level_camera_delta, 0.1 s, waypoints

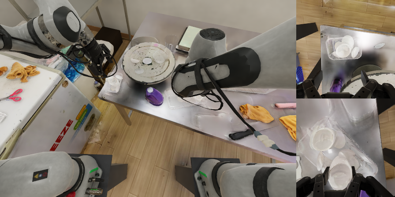R 171 600 329, -1 100 1, -53 0 -85, 54. L -215 530 427, 27 96 -6, 21 0 98, 89. Camera 688, -2 90 44, 100 2 0

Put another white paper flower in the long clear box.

R503519503499497499460 L500500499500500501501
